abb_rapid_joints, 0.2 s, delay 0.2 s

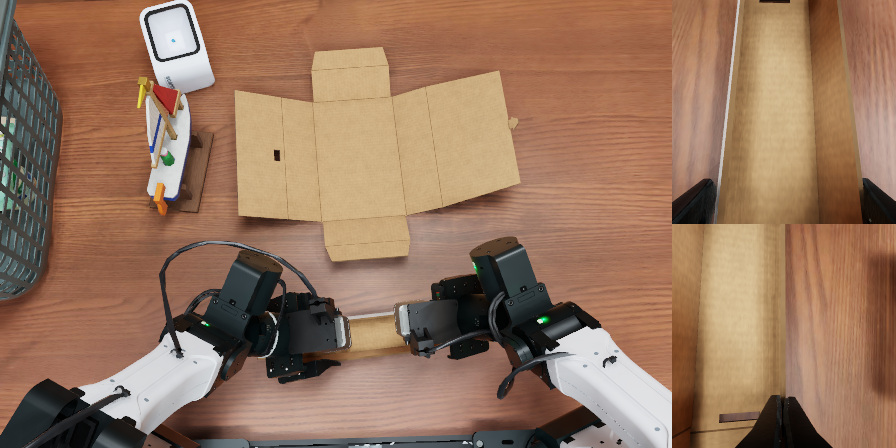R joints 22 69 21 -16 -26 -72, 194 -90 35, 23 56 -80, 94 8 32, 2. L joints -28 81 19 -1 35 46, 161 43 23, 5 -71 -71, -100 -8 2, 63. Camera 31 32 901, 32 -1 -95, -3 -100 0
T_ROB_R: MoveAbsJ [21.9,69.3,21.1,-16.4,-25.8,-71.9], vmax, fine, tool0;
T_ROB_R: g_MoveTo 2.5;
T_ROB_L: MoveAbsJ [-27.7,80.7,18.9,-1.0,35.1,46.2], vmax, fine, tool0;
T_ROB_L: g_MoveTo 63.0;

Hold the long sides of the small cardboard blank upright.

T_ROB_R: MoveAbsJ [21.3,69.5,21.1,-16.3,-26.2,-72.5], vmax, fine, tool0;
T_ROB_R: g_MoveTo 0.0;
T_ROB_L: MoveAbsJ [-26.9,80.8,20.0,-1.6,35.0,47.5], vmax, fine, tool0;
T_ROB_L: g_MoveTo 62.0;
